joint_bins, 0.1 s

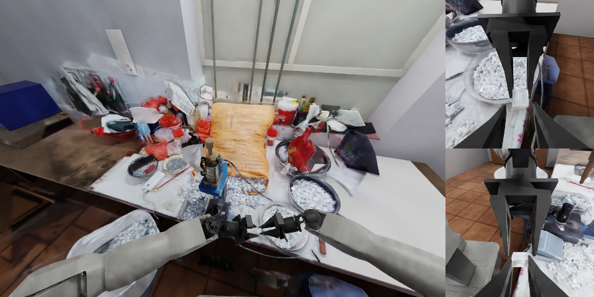R joints -24 -61 65 103 -33 11 45, 376 -103 149, -8 92 -39, 100 9 0, 19. L joints 27 44 -73 -106 29 8 23, 375 -73 143, 8 -90 -43, -100 -9 0, 34. Torso joints -305. Base. Camera 159 58 833, 74 2 -67, 2 -100 -1

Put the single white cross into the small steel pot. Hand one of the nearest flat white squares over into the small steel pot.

128 128 128 128 128 128 129 0 128 129 128 127 128 128 129 100 128 128 128 128
